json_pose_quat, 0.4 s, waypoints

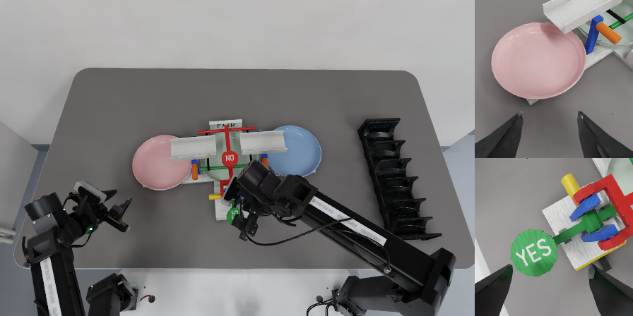R 211 -20 173, 10 35 -93, 92 -40 -5, 64. L 240 303 172, 67 -37 -65, -49 -87 -1, 44. Camera 16 7 896, 43 -1 -90, 1 -100 1
{"right": {"position": [0.211, -0.020, 0.173], "rotation": [0.122, -0.825, -0.535, -0.138], "gripper": 0.064}, "left": {"position": [0.240, 0.303, 0.172], "rotation": [0.102, 0.877, -0.230, 0.409], "gripper": 0.044}}

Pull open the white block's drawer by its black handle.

{"right": {"position": [0.274, -0.099, 0.131], "rotation": [0.288, -0.670, -0.626, -0.276], "gripper": 0.032}}
